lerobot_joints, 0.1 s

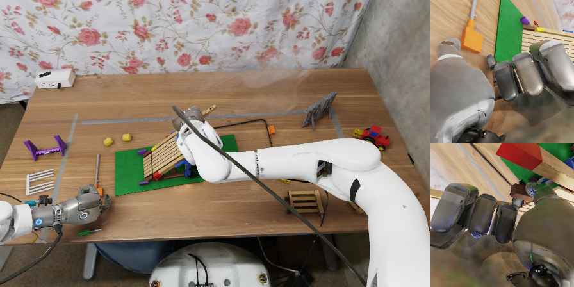R joints 11 -25 -96 -108 -47 -60 52, 570 44 133, 11 -20 -97, -99 -8 -10, 8, tips -38 -156 235, -38 -173 236, -19 -147 138, 2 -149 134, 22 -157 126. L joints 86 81 5 -99 123 0 42, 438 358 27, 85 9 -52, 11 -99 0, 49, tips -77 139 227, -77 199 228, -35 155 127, -17 158 124, 2 165 116. Camera 33 -8 896, 56 -3 -83, -6 -100 0
{"right_j1.pos": 11.0, "right_j2.pos": -24.7, "right_j3.pos": -95.7, "right_j4.pos": -107.9, "right_j5.pos": -46.6, "right_j6.pos": -59.6, "right_j7.pos": 52.3, "right_grip.pos": 9, "right_thumb_x.pos": -38.4, "right_thumb_y.pos": -156.5, "right_thumb_z.pos": 234.8, "right_index_x.pos": -38.4, "right_index_y.pos": -172.7, "right_index_z.pos": 236.5, "right_middle_x.pos": -18.6, "right_middle_y.pos": -147.5, "right_middle_z.pos": 138.3, "right_ring_x.pos": 2.3, "right_ring_y.pos": -149.3, "right_ring_z.pos": 133.7, "right_little_x.pos": 22.3, "right_little_y.pos": -156.6, "right_little_z.pos": 126.0, "left_j1.pos": 85.8, "left_j2.pos": 80.7, "left_j3.pos": 4.6, "left_j4.pos": -98.9, "left_j5.pos": 122.7, "left_j6.pos": 0.3, "left_j7.pos": 41.9, "left_grip.pos": 52, "left_thumb_x.pos": -76.9, "left_thumb_y.pos": 138.8, "left_thumb_z.pos": 227.5, "left_index_x.pos": -76.7, "left_index_y.pos": 199.0, "left_index_z.pos": 227.7, "left_middle_x.pos": -35.1, "left_middle_y.pos": 155.0, "left_middle_z.pos": 127.3, "left_ring_x.pos": -16.7, "left_ring_y.pos": 158.2, "left_ring_z.pos": 123.7, "left_little_x.pos": 1.6, "left_little_y.pos": 164.7, "left_little_z.pos": 116.3}

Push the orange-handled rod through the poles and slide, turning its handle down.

{"right_j1.pos": 11.0, "right_j2.pos": -24.7, "right_j3.pos": -95.7, "right_j4.pos": -107.9, "right_j5.pos": -46.6, "right_j6.pos": -59.6, "right_j7.pos": 52.3, "right_grip.pos": 0, "right_thumb_x.pos": -38.7, "right_thumb_y.pos": -155.9, "right_thumb_z.pos": 235.1, "right_index_x.pos": -38.3, "right_index_y.pos": -172.4, "right_index_z.pos": 236.3, "right_middle_x.pos": -18.6, "right_middle_y.pos": -147.4, "right_middle_z.pos": 138.3, "right_ring_x.pos": 2.2, "right_ring_y.pos": -149.3, "right_ring_z.pos": 133.6, "right_little_x.pos": 22.3, "right_little_y.pos": -156.7, "right_little_z.pos": 125.9, "left_j1.pos": 79.3, "left_j2.pos": 77.9, "left_j3.pos": 8.9, "left_j4.pos": -97.1, "left_j5.pos": 125.0, "left_j6.pos": -1.5, "left_j7.pos": 43.5, "left_grip.pos": 47, "left_thumb_x.pos": -75.9, "left_thumb_y.pos": 141.0, "left_thumb_z.pos": 227.3, "left_index_x.pos": -76.7, "left_index_y.pos": 198.9, "left_index_z.pos": 227.7, "left_middle_x.pos": -35.1, "left_middle_y.pos": 155.0, "left_middle_z.pos": 127.3, "left_ring_x.pos": -16.7, "left_ring_y.pos": 158.2, "left_ring_z.pos": 123.7, "left_little_x.pos": 1.6, "left_little_y.pos": 164.7, "left_little_z.pos": 116.3}
